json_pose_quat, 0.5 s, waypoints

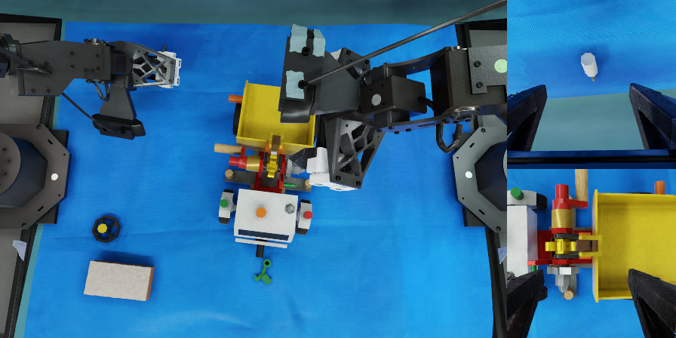R 12 -43 228, 9 50 -86, 99 -12 4, 62. L 209 213 52, 47 -8 -88, 17 99 0, 62. Camera -136 20 657, 23 -1 -97, 1 -100 1
{"right": {"position": [0.012, -0.043, 0.228], "rotation": [0.161, -0.720, -0.643, -0.208], "gripper": 0.062}, "left": {"position": [0.209, 0.213, 0.052], "rotation": [0.246, 0.081, 0.965, -0.022], "gripper": 0.062}}

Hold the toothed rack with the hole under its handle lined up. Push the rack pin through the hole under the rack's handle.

{"right": {"position": [0.014, -0.022, 0.193], "rotation": [0.163, -0.722, -0.643, -0.198], "gripper": 0.023}, "left": {"position": [0.225, 0.210, 0.034], "rotation": [0.195, 0.040, 0.980, -0.010], "gripper": 0.024}}
